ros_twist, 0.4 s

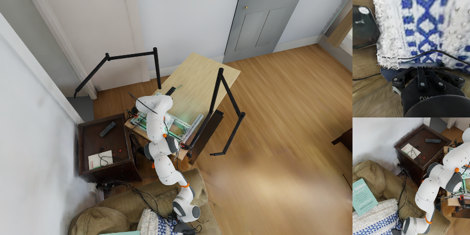R 483 472 52, 28 -38 -88, 45 -76 47, 0. Camera 583 586 1640, -46 -31 -83, -57 83 0

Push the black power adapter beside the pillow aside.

twist: {linear: {x: 0.002, y: 0.000, z: -0.038}, angular: {x: -0.01, y: 0.00, z: 0.00}}
gripper: {position: 0.000}
